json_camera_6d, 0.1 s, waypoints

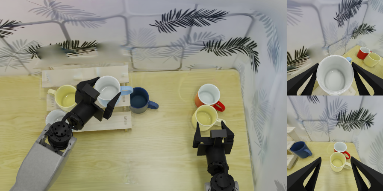R 212 95 1101, -3 -79 61, 100 -5 -1, 74. L -111 -24 1062, 57 -65 50, 79 59 -15, 81. Camera 1292, 0 -26 -96
{"right": {"position": [0.212, 0.095, 1.101], "rotation": [-0.036, -0.613, -0.790, 0.999, -0.050, -0.007], "gripper": 0.074}, "left": {"position": [-0.111, -0.024, 1.062], "rotation": [0.198, -0.485, -0.852, 0.794, 0.589, -0.151], "gripper": 0.081}}

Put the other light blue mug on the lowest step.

{"right": {"position": [0.200, 0.095, 1.114], "rotation": [-0.043, -0.623, -0.781, 0.999, -0.050, -0.015], "gripper": 0.033}, "left": {"position": [-0.107, 0.001, 1.063], "rotation": [0.179, -0.484, -0.857, 0.803, 0.575, -0.157], "gripper": 0.065}}
